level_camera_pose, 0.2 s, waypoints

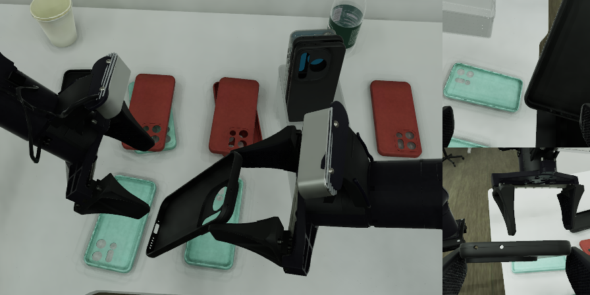R 12 408 186, -91 39 17, 23 10 97, 79. L -96 486 247, 69 71 -15, 6 -26 -96, 98. Camera 691, 0 86 50, 100 0 0
R503602296409539517523510597079 L476622312569571485506474404098

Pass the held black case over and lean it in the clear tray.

R506596306416550519531516594068 L469628324556582489534465413100
